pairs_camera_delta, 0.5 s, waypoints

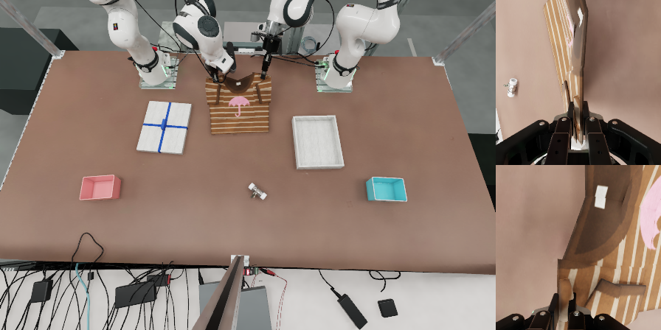R -161 -436 1041, -8 5 100, 17 99 -3, 14. L 75 -436 1037, -22 79 57, 17 -55 82, 13. Camera 1034, 0 -31 -95

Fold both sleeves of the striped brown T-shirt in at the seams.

R: position x=+8 y=-29 z=+58 rotation rx=+2.2 ry=+2.6 rz=+1.2 grip=-13 | L: position x=+10 y=-22 z=+64 rotation rx=-2.8 ry=-1.9 rz=+0.6 grip=-13
